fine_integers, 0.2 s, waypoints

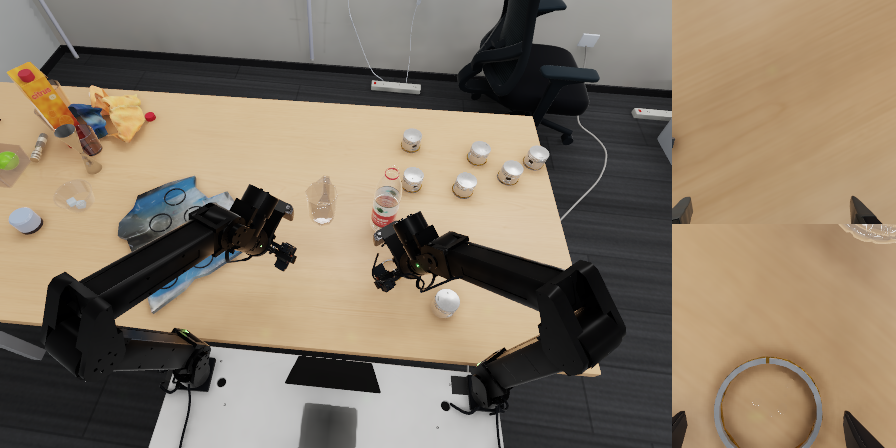R 261 -117 28, 33 26 -91, 60 -80 -1, 72. L 262 167 92, 37 -20 -91, -46 -89 1, 72. Camera -158 1 867, 54 3 -84, 6 -100 1
26139,-11718,2799,-27883,-9181,-6060,7209,26242,16685,9245,28792,-7025,6352,7208

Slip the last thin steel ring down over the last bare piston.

26271,-11540,2310,-28026,-9110,-6141,7270,26242,16685,9245,28805,-7003,6378,7244
